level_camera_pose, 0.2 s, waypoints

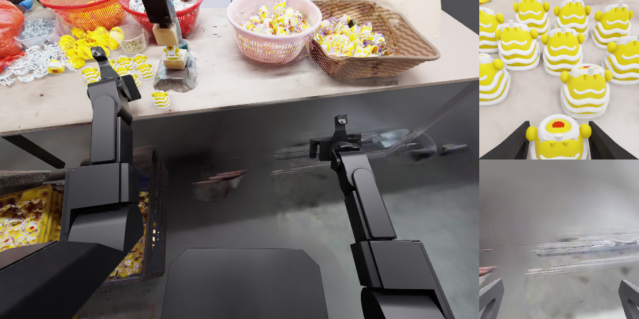R 300 525 382, 9 56 83, 99 -16 0, 99. L -357 415 491, -31 58 75, 92 0 38, 48. Base. Camera 442, 1 86 50, 100 -1 0
R575631345509556583599484500099 L411604373469558575592500538048 B500500500

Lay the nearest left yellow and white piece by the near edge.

L412601372472559576593499536024
